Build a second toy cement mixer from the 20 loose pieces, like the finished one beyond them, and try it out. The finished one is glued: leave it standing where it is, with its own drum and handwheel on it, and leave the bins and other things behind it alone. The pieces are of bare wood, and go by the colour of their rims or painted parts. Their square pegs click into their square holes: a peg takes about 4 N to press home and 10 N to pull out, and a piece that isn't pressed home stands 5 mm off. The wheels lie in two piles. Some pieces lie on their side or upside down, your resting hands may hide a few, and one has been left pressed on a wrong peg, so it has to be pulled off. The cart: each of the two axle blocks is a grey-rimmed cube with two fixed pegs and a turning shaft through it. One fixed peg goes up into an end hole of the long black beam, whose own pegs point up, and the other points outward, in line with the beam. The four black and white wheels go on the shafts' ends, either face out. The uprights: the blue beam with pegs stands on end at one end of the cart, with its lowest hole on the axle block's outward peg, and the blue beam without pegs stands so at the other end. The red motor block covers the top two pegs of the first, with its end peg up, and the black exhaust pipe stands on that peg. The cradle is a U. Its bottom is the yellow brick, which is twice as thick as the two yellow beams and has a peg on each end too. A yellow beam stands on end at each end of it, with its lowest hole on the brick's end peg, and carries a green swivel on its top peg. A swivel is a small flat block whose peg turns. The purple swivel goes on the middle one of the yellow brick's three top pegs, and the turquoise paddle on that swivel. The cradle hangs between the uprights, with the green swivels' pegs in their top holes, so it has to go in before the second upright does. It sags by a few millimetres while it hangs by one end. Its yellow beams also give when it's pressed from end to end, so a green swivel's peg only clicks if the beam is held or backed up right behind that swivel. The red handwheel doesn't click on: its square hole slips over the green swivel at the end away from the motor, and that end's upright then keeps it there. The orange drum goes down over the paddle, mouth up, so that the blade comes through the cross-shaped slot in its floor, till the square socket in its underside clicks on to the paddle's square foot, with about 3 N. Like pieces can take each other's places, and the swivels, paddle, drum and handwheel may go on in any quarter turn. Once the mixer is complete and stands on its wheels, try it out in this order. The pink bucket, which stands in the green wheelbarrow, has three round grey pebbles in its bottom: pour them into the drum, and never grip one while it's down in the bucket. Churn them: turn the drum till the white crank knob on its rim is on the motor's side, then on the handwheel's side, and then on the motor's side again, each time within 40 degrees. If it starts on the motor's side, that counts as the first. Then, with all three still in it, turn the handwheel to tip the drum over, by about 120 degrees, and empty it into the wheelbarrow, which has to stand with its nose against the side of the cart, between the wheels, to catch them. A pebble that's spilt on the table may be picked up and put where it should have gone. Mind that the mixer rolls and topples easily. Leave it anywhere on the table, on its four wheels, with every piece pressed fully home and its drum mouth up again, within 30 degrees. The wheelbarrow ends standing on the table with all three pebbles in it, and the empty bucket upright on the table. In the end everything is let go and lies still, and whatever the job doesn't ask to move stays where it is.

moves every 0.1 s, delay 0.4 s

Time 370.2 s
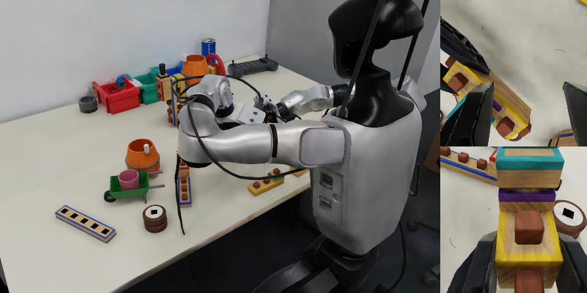C535 R509632459410535472462474589031e599606466 L510624436533590529471539413045e491585375

L506525484489476470500
L506525484489476470500
L505524484489477472500
L504523485490477472500
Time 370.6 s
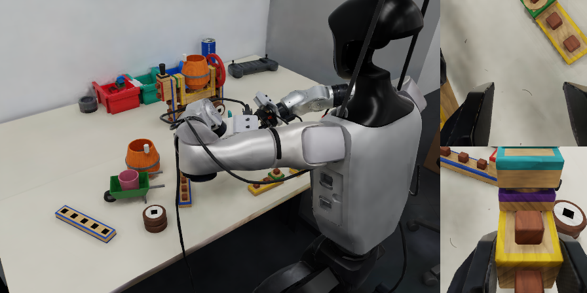C535 R509632459410535472462474589031e599606466 L512633430555578530509530405045e492587370

L503519487492481476500e503517491
L504516490493484480500e503516492
L501507496497490489500
L501501500499495495500
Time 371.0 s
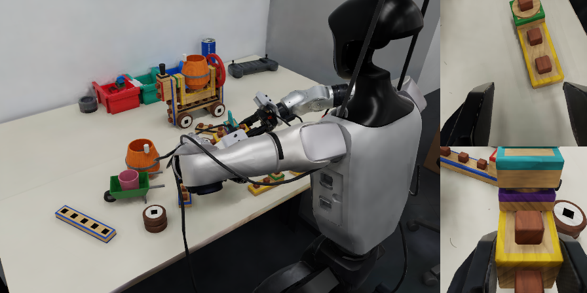C535 R509632459410535472462474589031e599606466 L513642423569562538541509409045e493591366

hold
hold
L501501498
L501501498
